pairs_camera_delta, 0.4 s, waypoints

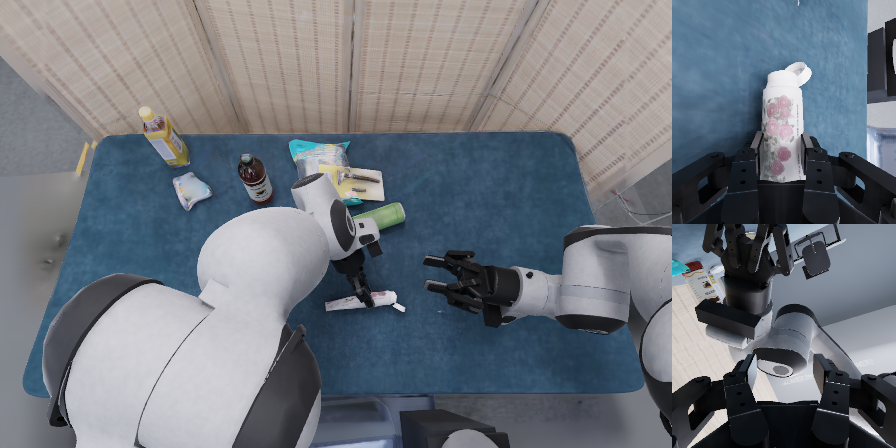R 189 96 706, -98 -19 1, -14 70 -70, 50. L 75 171 858, 40 78 48, 8 49 -87, 29. Camera 894, 0 -38 -92

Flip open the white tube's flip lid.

R: position x=+0 y=+0 z=+0 rotation rx=+0.0 ry=+0.0 rz=-0.1 | L: position x=-4 y=-23 z=+10 rotation rx=+0.2 ry=-0.3 rz=+0.1 grip=+14
